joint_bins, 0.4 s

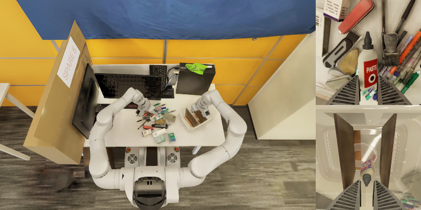R joints 11 -63 -109 -88 -98 59 -10, 578 -348 119, 26 12 -96, -49 87 -2, 26. L joints 6 18 94 -58 101 -57 20, 581 -37 66, 7 -40 -91, 75 63 -22, 36. Camera -130 -25 1473, 49 -2 -87, -3 -100 1

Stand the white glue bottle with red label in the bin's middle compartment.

142 122 135 114 142 143 139 60 137 144 104 125 87 113 92 66
